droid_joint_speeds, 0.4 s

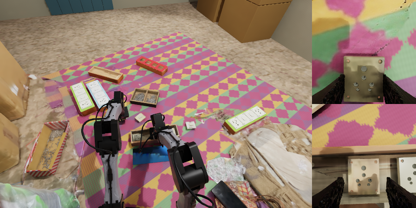R joints 20 104 63 -18 6 10, 412 -24 61, 51 6 -86, 13 -99 1, 59. L joints 7 138 113 -42 -5 -12, 550 231 27, 36 13 -92, 34 -94 0, 51. Camera -59 -20 881, 65 1 -76, 3 -100 0

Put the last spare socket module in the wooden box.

[-0.08, 0.07, 0.22, -0.21, 0.32, 0.49, 0.38, 0.00, -0.13, 0.29, -0.38, 0.03, 0.03, 0.50]
